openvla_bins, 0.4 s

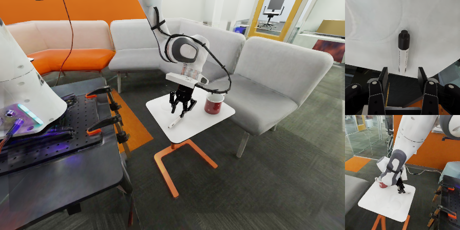R 24 -7 678, -30 91 28, 80 40 -44, 51. Camera 503, -1 -74 -67

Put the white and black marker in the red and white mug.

128 135 134 128 128 128 145
